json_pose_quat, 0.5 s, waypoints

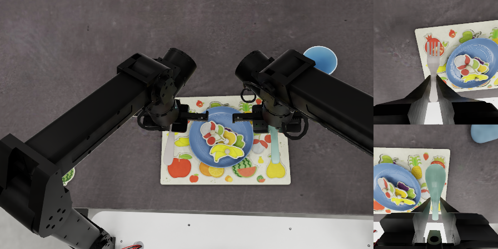R 259 -76 69, -2 -1 -100, 3 -100 1, 19. L 262 147 71, -1 1 -100, -7 -100 -1, 12. Camera -3 1 842, 33 14 -93, 4 -99 -13
{"right": {"position": [0.259, -0.076, 0.069], "rotation": [0.006, 1.000, 0.015, -0.008], "gripper": 0.019}, "left": {"position": [0.262, 0.147, 0.071], "rotation": [0.003, -0.999, 0.037, 0.005], "gripper": 0.012}}

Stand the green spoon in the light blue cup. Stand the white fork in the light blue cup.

{"right": {"position": [0.260, -0.143, 0.102], "rotation": [-0.029, 0.969, 0.061, 0.236], "gripper": 0.000}, "left": {"position": [0.314, 0.039, 0.125], "rotation": [-0.091, -0.961, 0.165, -0.203], "gripper": 0.000}}
